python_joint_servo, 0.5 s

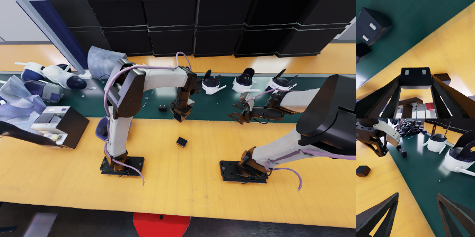R joints -28 88 42 -39 -59 -84, 279 -267 115, 45 73 -51, 85 -52 0, 72. L joints -46 122 96 -74 0 -9, 254 20 79, -12 13 -98, -60 -80 -3, 52. Camera -93 -5 594, 54 5 -84, 5 -100 -3
right.servo_j([-0.494, 1.543, 0.734, -0.673, -1.032, -1.462])
right.gripper.move(0.072)
left.servo_j([-0.798, 2.128, 1.679, -1.298, 0.000, -0.155])
left.gripper.move(0.052)

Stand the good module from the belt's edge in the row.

right.gripper.move(0.073)
left.servo_j([-0.829, 1.950, 1.408, -0.751, -0.137, -0.388])
left.gripper.move(0.041)
